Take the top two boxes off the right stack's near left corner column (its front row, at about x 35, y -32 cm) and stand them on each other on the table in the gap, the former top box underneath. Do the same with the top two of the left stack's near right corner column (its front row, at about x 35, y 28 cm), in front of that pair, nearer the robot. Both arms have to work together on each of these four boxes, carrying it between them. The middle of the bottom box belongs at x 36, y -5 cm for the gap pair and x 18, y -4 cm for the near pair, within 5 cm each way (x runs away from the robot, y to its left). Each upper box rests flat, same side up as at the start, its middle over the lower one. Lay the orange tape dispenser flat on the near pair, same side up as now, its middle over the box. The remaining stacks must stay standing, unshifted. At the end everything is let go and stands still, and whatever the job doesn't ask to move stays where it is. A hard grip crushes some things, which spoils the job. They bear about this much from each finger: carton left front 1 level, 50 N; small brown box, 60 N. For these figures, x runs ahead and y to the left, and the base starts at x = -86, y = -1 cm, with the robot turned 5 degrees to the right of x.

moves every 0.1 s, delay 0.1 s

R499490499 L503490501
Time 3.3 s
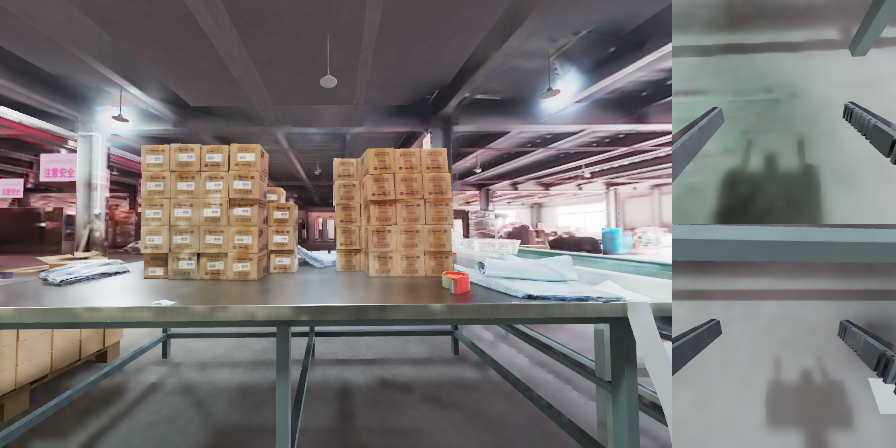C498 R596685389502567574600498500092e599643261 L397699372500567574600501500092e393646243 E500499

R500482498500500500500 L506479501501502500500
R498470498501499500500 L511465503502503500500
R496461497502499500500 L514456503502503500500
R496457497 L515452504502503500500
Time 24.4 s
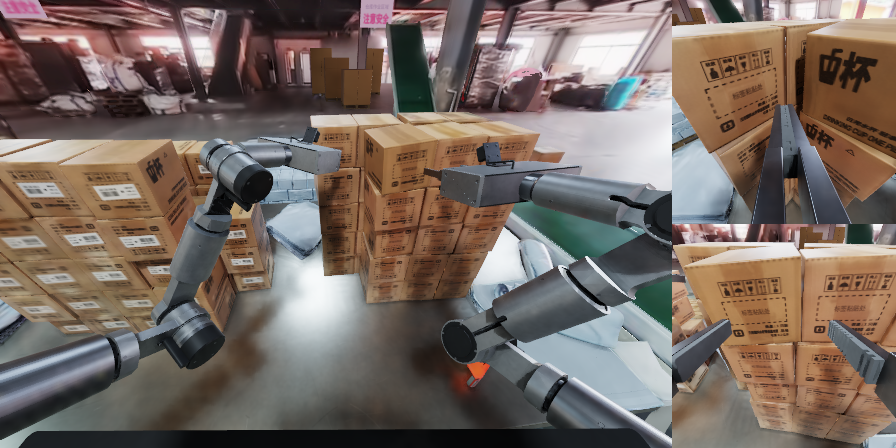C536 R557546366479526594598500522077e556592300 L501548398553525581584500446000e434589307 E500536

R493503507 L508500509
R493503507501500500500 L508500509
R493502507 L508501509
R493503507 L509501509
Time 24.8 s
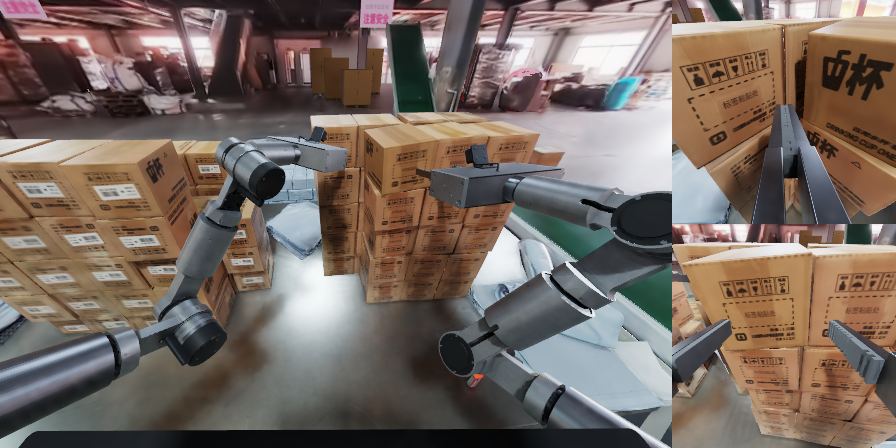C536 R554547368479524595598500522077e555596297 L504549403553525581584500445000e436587307 E500536

R494503506501500500500 L508501509
R494503506 L508500509
R493503507501500500500 L508501510
R493502507 L509501509500501499500
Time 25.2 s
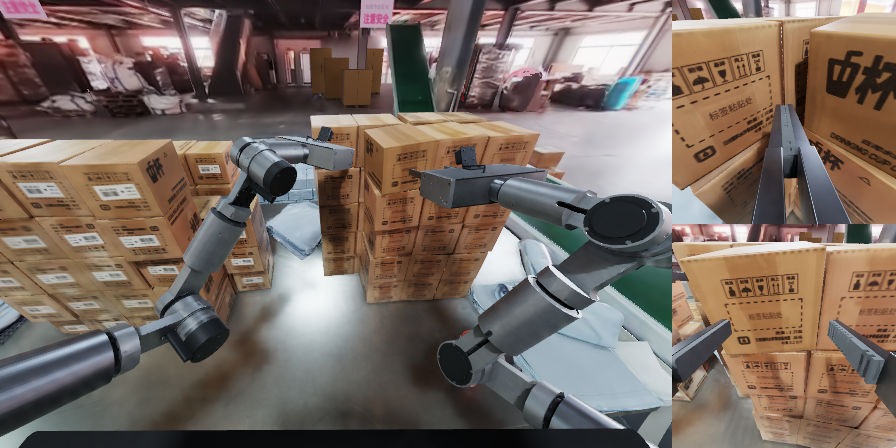C536 R551549372479523595598500522077e554599295 L508550407553525581584501445000e438584308 E500536

R493502506501500501500 L508501509
R493502506 L508501509
R493503507 L508501509
R494503507501501500500 L508500508
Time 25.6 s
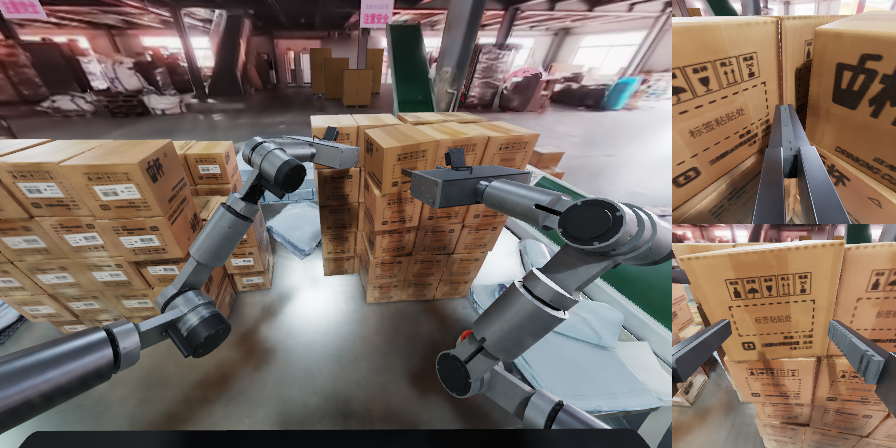C536 R548550374479522595598500522077e553601292 L511551411554524581583500445000e439582308 E500536

R496502504 L505500505
R497501503 L505500504
R496501504 L506500506
R496501505 L505500506
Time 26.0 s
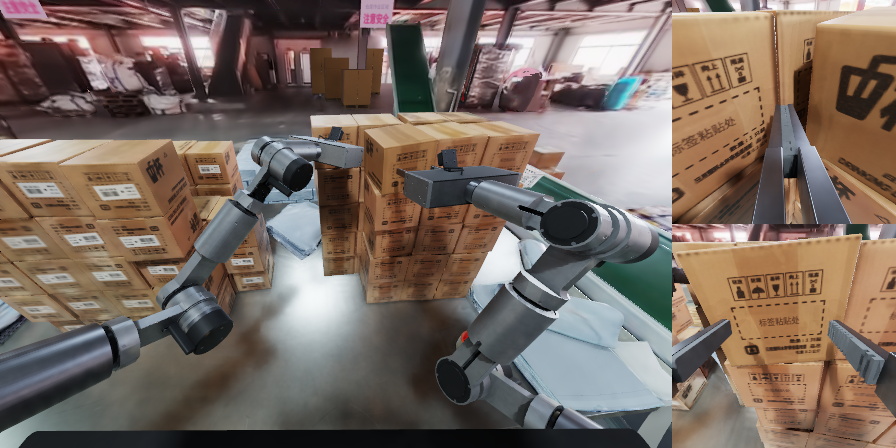C536 R546550376479521596598500521077e553602291 L514551414554524581583500445000e440579308 E500536

R497501505e505503501 L506499504
R498501504e506503501 L506499503
R499500504 L505499503
R498500504501500500500 L505499503
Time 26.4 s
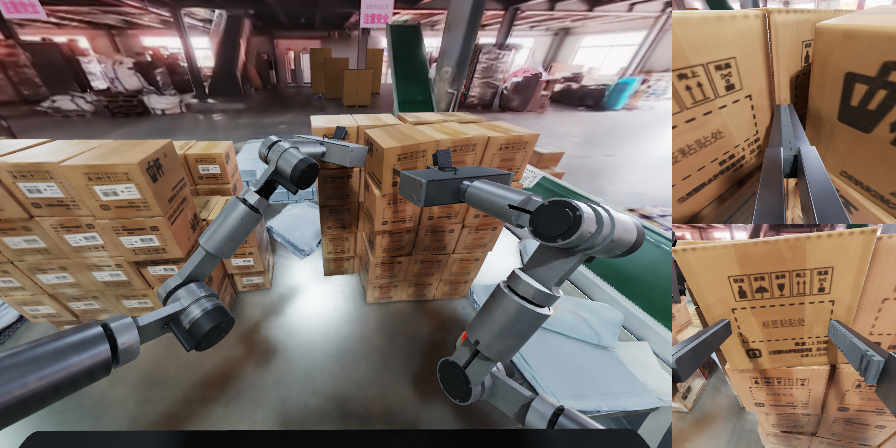C536 R545551378479521596598500521077e554603291 L517552416554524581583500445000e441577309 E500536

R499500502 L503499501
R499500503 L503499500
R499499504 L504500500e498495502
R499499504 L504499500e497495502
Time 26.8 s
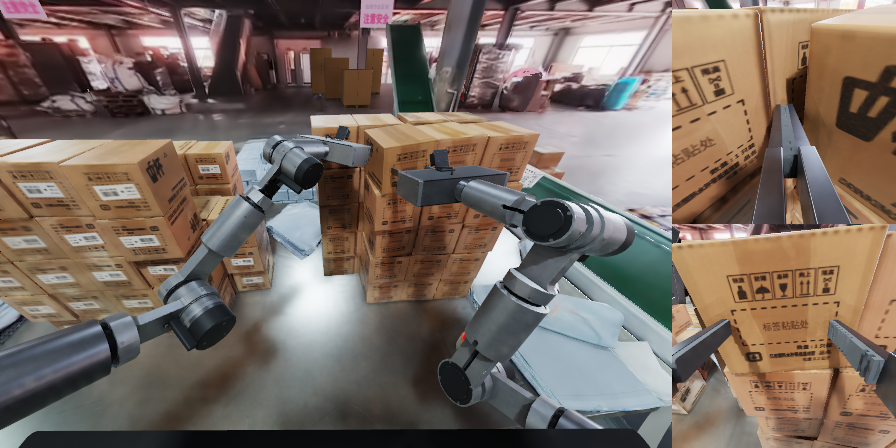C536 R544551379479520596598500521077e554604291 L518552417554524581583500445000e442576309 E500536

R499500504 L504499501
R499499504 L504499501
R499499502 L503499499
L503499498
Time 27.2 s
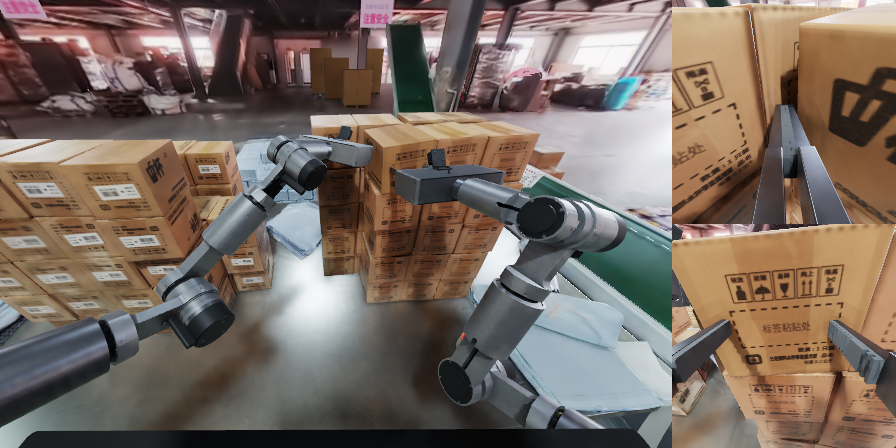C536 R543552381479520596598500521077e554604291 L520552417553524581584500445000e442574309 E500536

R499499501 L503500497
L504499497
R499500500 L504499497
L504499496
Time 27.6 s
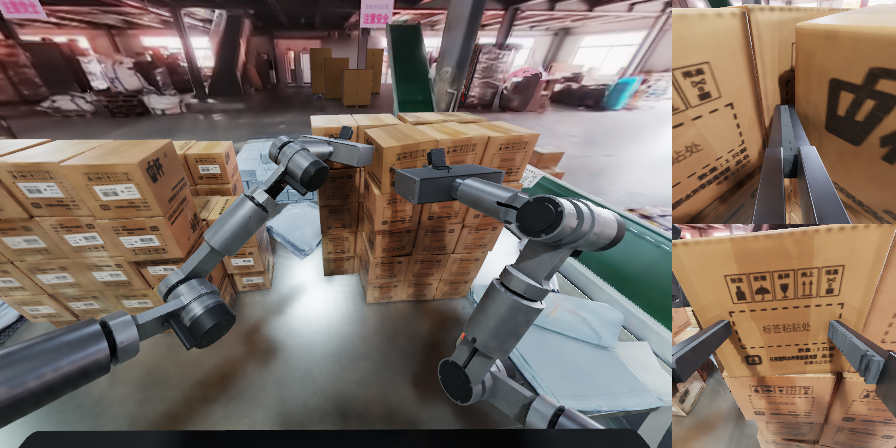C536 R543552381479520596598500521077e554604291 L520552417552524582584500446000e443575309 E500536

L503499497
L503499499
L502499499
L502499498
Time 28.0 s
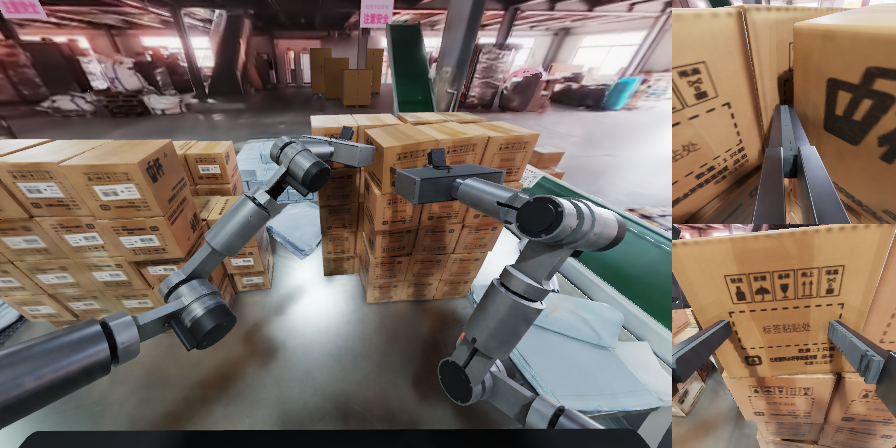C536 R544551381480520596598500521077e554604291 L520552416552524582584500446000e443575309 E500536

L502500498
L502499499
L502499499e497497502
L502499499
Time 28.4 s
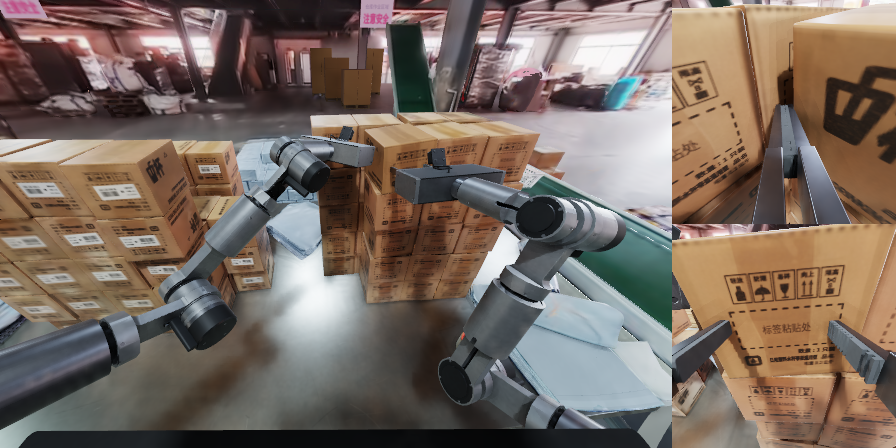C536 R544551381480520596598500521076e554604291 L520552416552524582584500446000e443575309 E500536

L502499499
L502499498
L502500498
R497497500 L503498496
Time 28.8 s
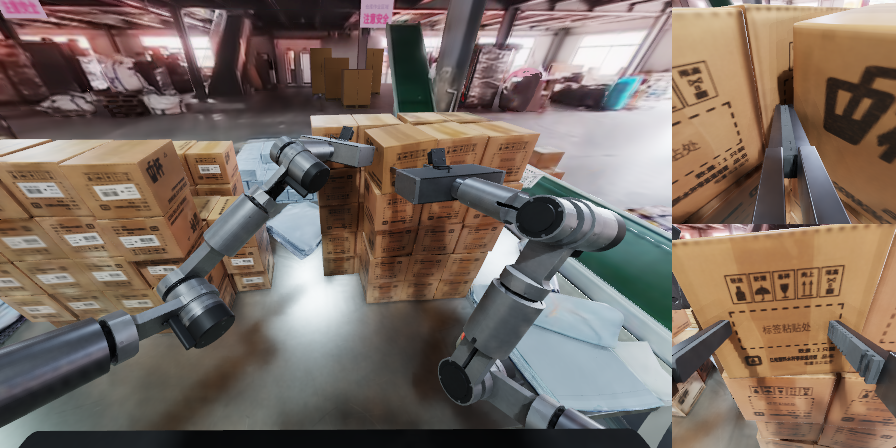C536 R544551381480520596598500521076e554604291 L520552416552524582584500446000e442574309 E500536

R495495499 L503495494
R494494498 L500494494
R493494497 L498494494
R493494497 L498494495
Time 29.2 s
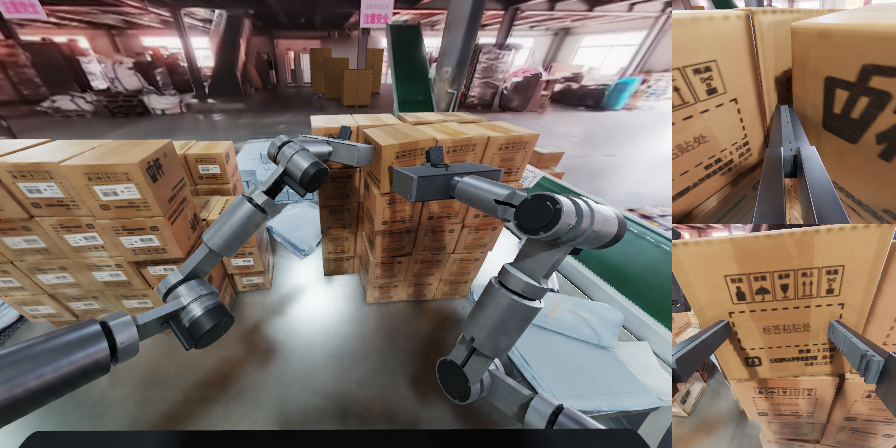C536 R542550381480520596598500520076e553602291 L519551416551525582585500447000e442575309 E500536

R493495497 L498494495
R494495497 L497494495
R494494497 L498494495
R496496499 L500496496
